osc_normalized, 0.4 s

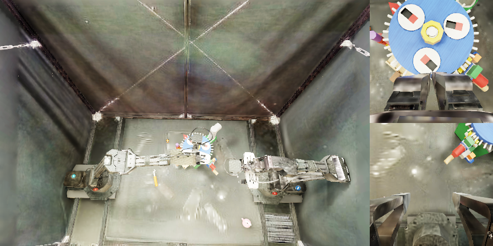R -1 -255 275, 0 29 -96, 100 0 0, 57. L 107 -52 179, 36 -9 -93, -15 -99 4, 0. Camera -223 0 1250, 44 0 -90, 2 -100 1

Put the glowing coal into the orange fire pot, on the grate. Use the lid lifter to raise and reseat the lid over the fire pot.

[0.000, 0.000, 0.000, 0.000, 0.000, 0.000, -1.00, -0.084, 0.151, -0.061, 0.211, -0.037, -0.388, -0.15]
